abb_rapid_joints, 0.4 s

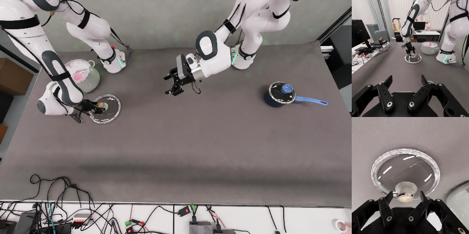R joints -6 18 -5 -133 15 123 15, 387 -551 55, -41 27 -87, -59 -81 2, 85. L joints -4 13 -50 -122 -99 159 125, 386 -53 297, 8 -86 -50, -100 -9 0, 88. Camera 802 35 935, -35 -4 -94, 0 100 -4
T_ROB_R: MoveAbsJ [-5.8,17.9,-5.1,-133.4,15.1,123.4,15.3], vmax, fine, tool0;
T_ROB_R: g_MoveTo 84.7;
T_ROB_L: MoveAbsJ [-4.2,12.6,-50.4,-122.1,-99.2,159.3,125.0], vmax, fine, tool0;
T_ROB_L: g_MoveTo 88.2;

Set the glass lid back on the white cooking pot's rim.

T_ROB_R: MoveAbsJ [-5.8,17.1,-4.9,-135.0,15.4,125.2,13.8], vmax, fine, tool0;
T_ROB_R: g_MoveTo 62.7;
